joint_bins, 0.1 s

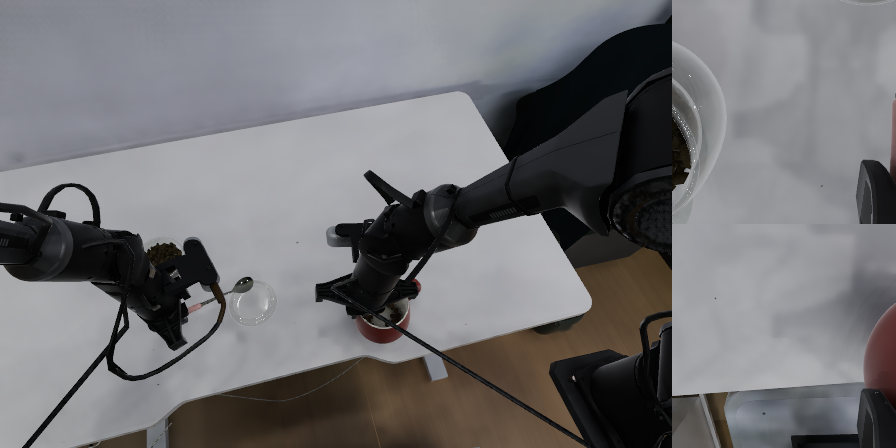R joints 48 119 -54 10 24 50, 207 -40 112, 0 14 -99, -17 -98 -14, 4. L joints -13 114 -43 4 21 53, 267 235 103, 1 -1 -100, -94 -33 0, 11. Camera 26 41 704, 49 -13 -86, -25 -97 0

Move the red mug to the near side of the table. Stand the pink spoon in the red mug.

128 127 128 128 129 128 0 128 126 128 128 130 128 0
